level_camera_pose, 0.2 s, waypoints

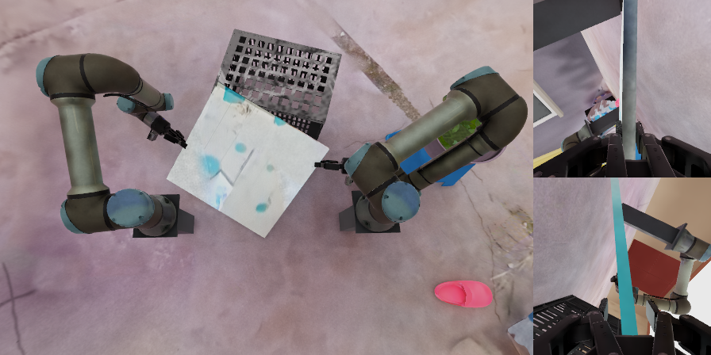R 218 1235 387, -99 8 10, -11 -90 -43, 53. L -394 1279 498, 79 21 -58, 13 86 50, 19. Camera 1465, 0 97 25, 100 0 0
R555809347401508510489410457053 L401820374579521442513586550019

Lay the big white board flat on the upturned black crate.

R555808348401508511488412455053 L401820374579521442513586550000
